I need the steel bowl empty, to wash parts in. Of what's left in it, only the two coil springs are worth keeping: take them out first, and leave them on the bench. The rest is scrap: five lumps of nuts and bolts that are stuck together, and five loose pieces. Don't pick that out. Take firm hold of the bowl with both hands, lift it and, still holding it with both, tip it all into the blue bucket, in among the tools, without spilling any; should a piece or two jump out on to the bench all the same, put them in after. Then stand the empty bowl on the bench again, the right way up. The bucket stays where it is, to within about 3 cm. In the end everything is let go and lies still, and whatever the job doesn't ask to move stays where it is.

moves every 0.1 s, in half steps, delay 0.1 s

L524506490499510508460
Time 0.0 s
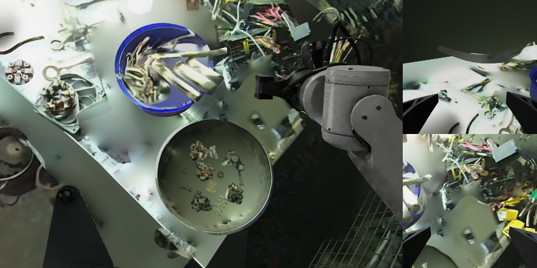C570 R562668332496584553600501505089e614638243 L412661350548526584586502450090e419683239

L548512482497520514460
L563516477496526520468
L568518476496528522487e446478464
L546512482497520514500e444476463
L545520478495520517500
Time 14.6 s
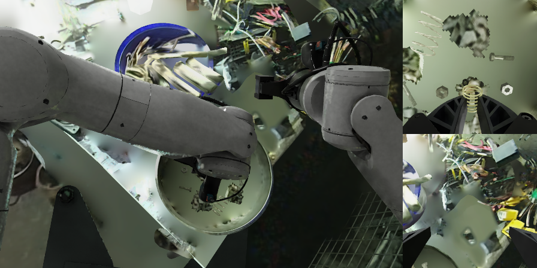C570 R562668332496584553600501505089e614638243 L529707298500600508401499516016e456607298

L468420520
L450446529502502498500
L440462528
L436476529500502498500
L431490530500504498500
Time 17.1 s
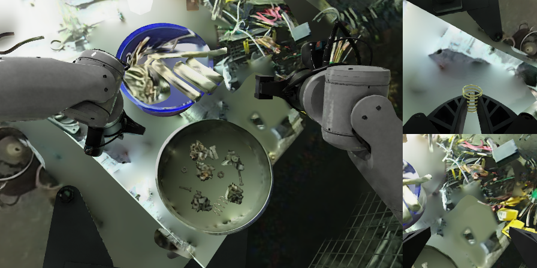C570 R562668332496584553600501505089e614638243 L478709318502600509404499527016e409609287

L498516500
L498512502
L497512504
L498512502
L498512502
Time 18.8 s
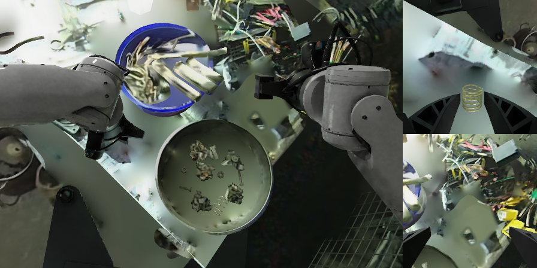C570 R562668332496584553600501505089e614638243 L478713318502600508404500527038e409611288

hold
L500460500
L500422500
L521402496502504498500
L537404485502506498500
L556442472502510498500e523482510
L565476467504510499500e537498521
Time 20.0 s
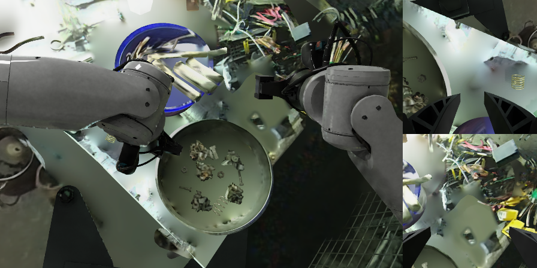C570 R562668332496584553600501505089e614638243 L499694305503600508407500538038e422604293

L565502457500510500500
L565502459500510500500
L565502457500512500500
L567502457500512500500
L567502457500510500500
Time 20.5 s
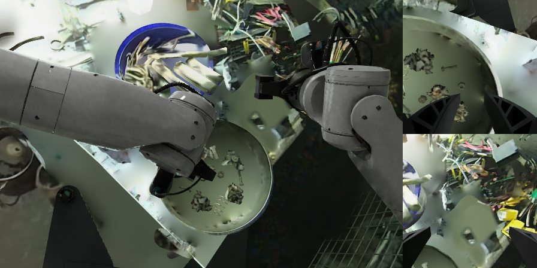C570 R562668332496584553600501505089e614638243 L515695295504600508411500545038e438604297

L565504457500510500500
L565504457498510500500
L560504460498510500500e567492498
L539502475500506500500e548486495
L528508483
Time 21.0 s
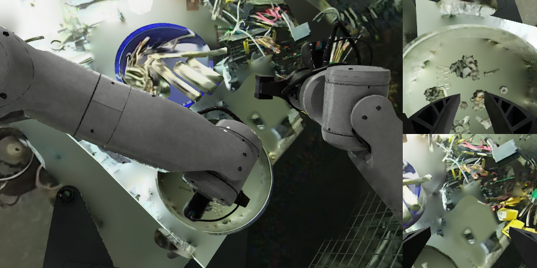C570 R562668332496584553600501505089e614638243 L529696286504600507414500551038e453605298

L527514485500502500500
L526516482
L521514486500504500500
L517512487
L514510490
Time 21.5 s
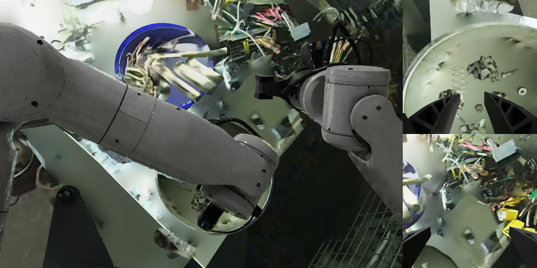C570 R562668332496584553600501505089e614638243 L535699283504600507415500553038e460605297

L512508492e517494495
L509508494e515492495
L509506496
L509506496
L509504494
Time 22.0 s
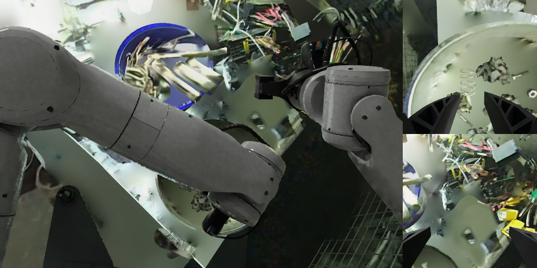C570 R562668332496584553600501505089e614638243 L537700281504600507415500553038e463605297

L505504495
hold
hold
hold
L500520500500502500500
L502534502
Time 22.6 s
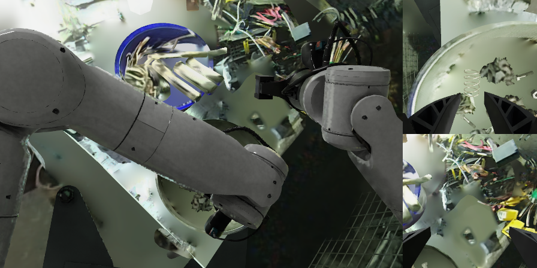C570 R562668332496584553600501505089e614638243 L538702281505600508415500553038e465606296

L498534500
L500528500
L500524500
L500522500
L500518500
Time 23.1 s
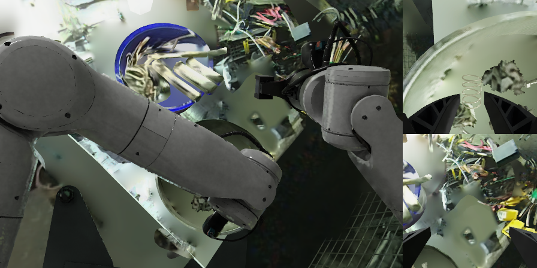C570 R562668332496584553600501505089e614638243 L538709281505600507416500554038e466610297

L500514500
L500512500
L500512500500502500500
L500512500
L500510500
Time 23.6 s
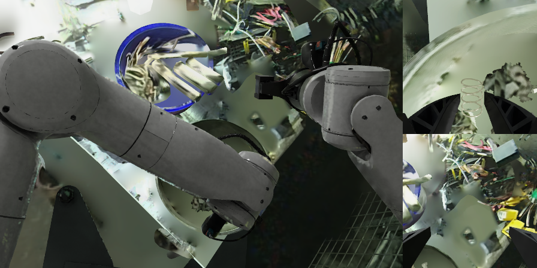C570 R562668332496584553600501505089e614638243 L538712281505600507416500554038e467611297

L500506500e498512502
Le496510501
hold
hold
hold
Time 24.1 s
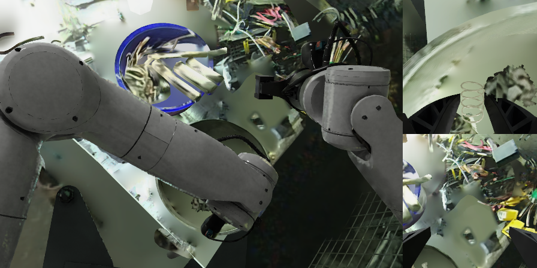C570 R562668332496584553600501505089e614638243 L538713281504600507416500555038e467613297

L500498502500500500477
L500498502500500500477
L500500500500500500486
L500500500500500500495
hold
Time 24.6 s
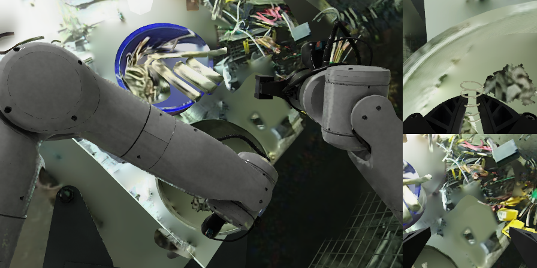C570 R562668332496584553600501505089e614638243 L538713281504600507416500555020e466612297

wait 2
L498462502500500500506
L493424505
L478406518
L462410528502496498500
L447444535502492498500
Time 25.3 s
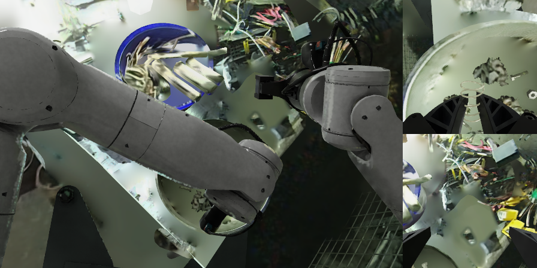C570 R562668332496584553600501505089e614638243 L534697284504600507416500554019e459606297

L440476538500492498500
L434494537500492500500
L434496539500492500500
L434498537500492500500
L434500537500492500500
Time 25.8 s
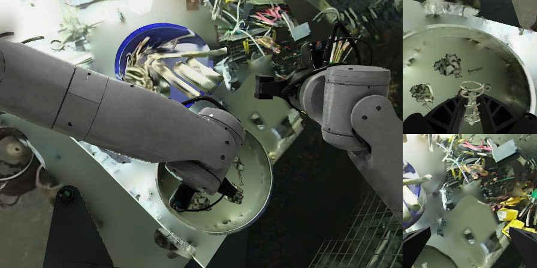C570 R562668332496584553600501505089e614638243 L518694293504600507412500548019e442601297

L434500537500492500500
L434500537500490500500
L435500535500490500500
L435502535500492500500
L434504537500492500500
